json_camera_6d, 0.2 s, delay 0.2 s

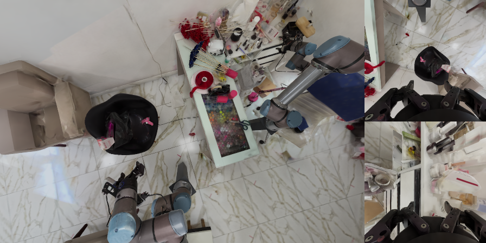R 870 -717 1176, -22 -62 75, -21 -72 -66, 87. L -265 239 665, -28 -30 91, -81 58 -6, 88. Camera 1114, 0 -10 -99
{"right": {"position": [0.870, -0.717, 1.176], "rotation": [-0.954, 0.298, -0.029, -0.206, -0.724, -0.658], "gripper": 0.087}, "left": {"position": [-0.265, 0.239, 0.665], "rotation": [0.515, 0.755, 0.406, -0.810, 0.583, -0.058], "gripper": 0.088}}

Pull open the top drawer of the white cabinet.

{"right": {"position": [0.871, -0.727, 1.181], "rotation": [-0.955, 0.296, -0.030, -0.204, -0.726, -0.657], "gripper": 0.087}, "left": {"position": [-0.265, 0.239, 0.665], "rotation": [0.515, 0.755, 0.406, -0.810, 0.583, -0.058], "gripper": 0.088}}
